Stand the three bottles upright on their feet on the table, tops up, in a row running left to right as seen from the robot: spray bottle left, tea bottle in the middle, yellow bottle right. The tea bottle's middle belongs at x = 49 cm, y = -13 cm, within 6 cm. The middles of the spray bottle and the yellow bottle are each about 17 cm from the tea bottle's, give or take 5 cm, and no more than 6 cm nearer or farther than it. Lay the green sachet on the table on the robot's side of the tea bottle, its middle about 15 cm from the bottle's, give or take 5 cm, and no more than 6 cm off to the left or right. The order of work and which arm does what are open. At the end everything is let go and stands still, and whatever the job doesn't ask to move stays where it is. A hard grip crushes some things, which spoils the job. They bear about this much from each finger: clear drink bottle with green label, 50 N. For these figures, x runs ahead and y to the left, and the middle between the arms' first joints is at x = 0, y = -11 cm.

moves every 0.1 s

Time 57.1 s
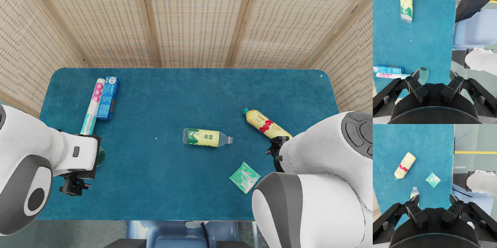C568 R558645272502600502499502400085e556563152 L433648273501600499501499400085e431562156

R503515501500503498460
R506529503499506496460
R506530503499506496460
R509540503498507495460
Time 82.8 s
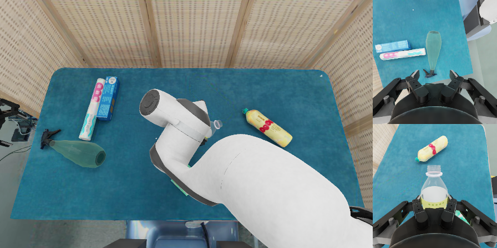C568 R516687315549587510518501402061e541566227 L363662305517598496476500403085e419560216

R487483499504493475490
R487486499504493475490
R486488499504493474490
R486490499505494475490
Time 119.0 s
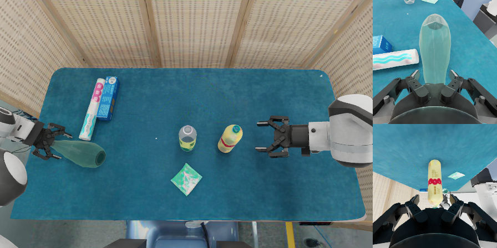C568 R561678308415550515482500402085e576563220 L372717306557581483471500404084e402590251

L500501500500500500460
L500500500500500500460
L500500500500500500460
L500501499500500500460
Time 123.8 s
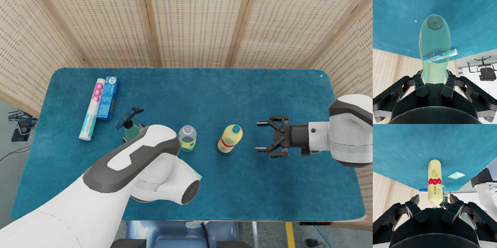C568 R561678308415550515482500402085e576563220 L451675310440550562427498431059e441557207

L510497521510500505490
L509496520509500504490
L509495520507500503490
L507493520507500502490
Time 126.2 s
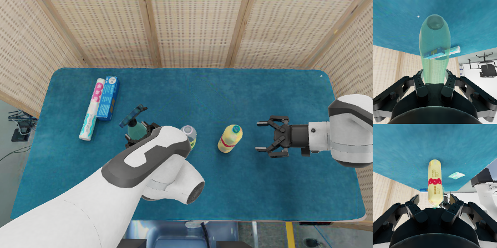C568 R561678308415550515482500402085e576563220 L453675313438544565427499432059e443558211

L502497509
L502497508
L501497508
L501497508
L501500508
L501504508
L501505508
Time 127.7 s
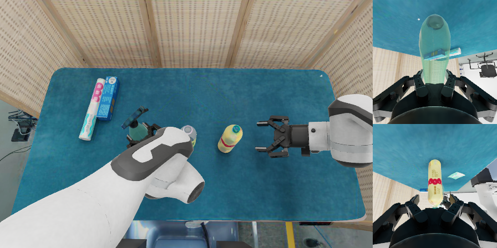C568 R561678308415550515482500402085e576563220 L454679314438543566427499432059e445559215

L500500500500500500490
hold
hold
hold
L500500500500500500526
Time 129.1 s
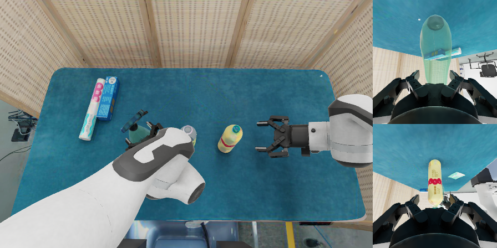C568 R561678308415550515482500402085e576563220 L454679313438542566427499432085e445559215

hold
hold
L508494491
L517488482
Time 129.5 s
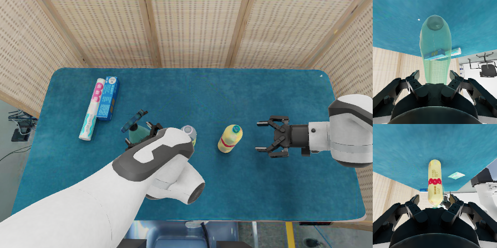C568 R561678308415550515482500402085e576563220 L455680313438543566427499432085e445559215

L525481472
L529474465
L529470463
L521472470
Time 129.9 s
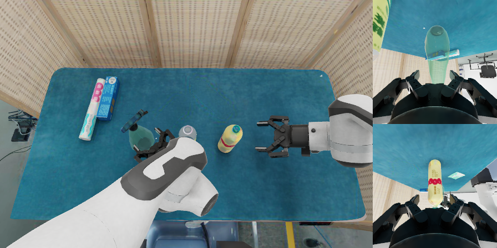C568 R561678308415550515482500402085e576563220 L464676305439543566426500432085e446558210

L516475473
L511479476500499500500
L509483478
L508484480
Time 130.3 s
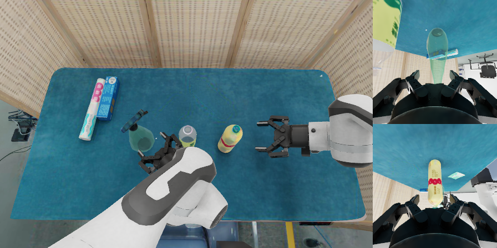C568 R561678308415550515482500402085e576563220 L468672300439543567426501433085e445557204

L507485482
L506487483
L506488484
L505488485
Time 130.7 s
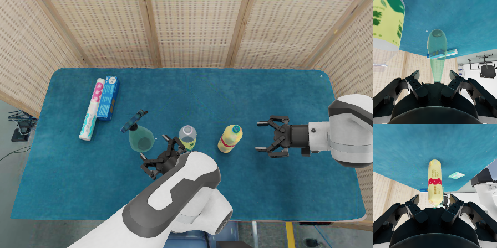C568 R561678308415550515482500402085e576563220 L471670298439543567426501433085e445556202

L505488485
L505488485
L503489487
L502490489
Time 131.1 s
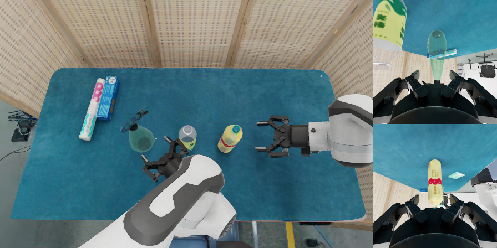C568 R561678308415550515482500402085e576563220 L472669296439543567426501433085e445556201

L500491491
L499492491
L499492491
L499492491
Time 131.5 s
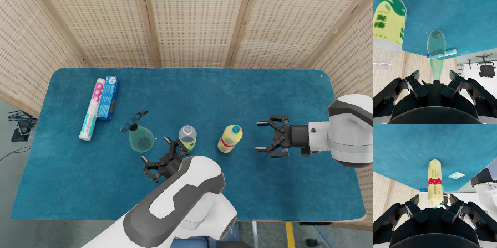C568 R561678308415550515482500402085e576563220 L472668295439543566427500432085e445556200

L500493493
L499494496
L498497498
L498500500
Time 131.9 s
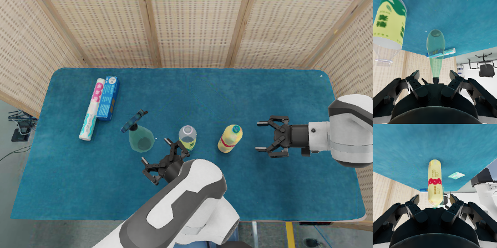C568 R561678308415550515482500402085e576563220 L473666294439542567426500432085e444556198

L498502501
L498502501
L498502501
L499502501
L499502501
L499502501
L499502501
L499502501
L499502501
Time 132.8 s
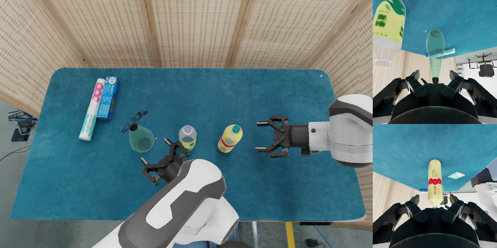C568 R561678308415550515482500402085e576563220 L472666293439542566427500432085e444556197

L500502501
L500502501
L501502501
L501502501
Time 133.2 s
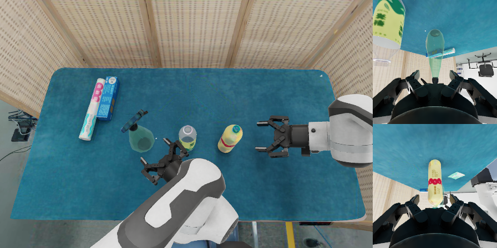C568 R561678308415550515482500402085e576563220 L472666294438543566427500432085e444556197

L501502501
L501502501
L501502501
L502502500
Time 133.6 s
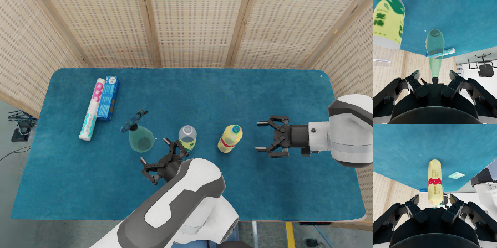C568 R561678308415550515482500402085e576563220 L472666294438543566427500432085e444556197

L502502500
L502502500
L501502501
L501502501
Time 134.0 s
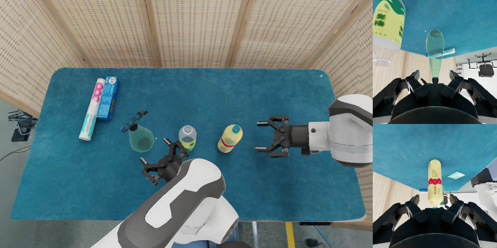C568 R561678308415550515482500402085e576563220 L472666294438543566427500432085e444556197

L501502501
L501502501
L501502501
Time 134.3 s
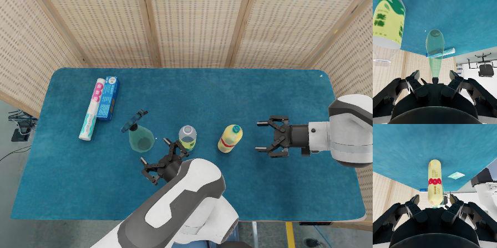C568 R561678308415550515482500402085e576563220 L472666294438543566427500432085e444556197

L501502501
done
